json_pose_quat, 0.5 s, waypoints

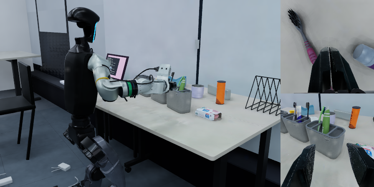R 276 -286 174, 88 46 -15, 46 -89 -2, 45. L 316 385 41, 37 32 -87, 65 -76 0, 0. Camera -510 -1138 450, 56 78 -27, 81 -59 -1
{"right": {"position": [0.276, -0.286, 0.174], "rotation": [0.160, -0.738, -0.173, -0.632], "gripper": 0.045}, "left": {"position": [0.316, 0.385, 0.041], "rotation": [0.089, -0.907, -0.337, -0.236], "gripper": 0.000}}

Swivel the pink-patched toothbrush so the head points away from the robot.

{"right": {"position": [0.276, -0.285, 0.174], "rotation": [0.160, -0.738, -0.174, -0.632]}, "left": {"position": [0.291, 0.397, 0.013], "rotation": [0.094, -0.907, -0.336, -0.236]}}
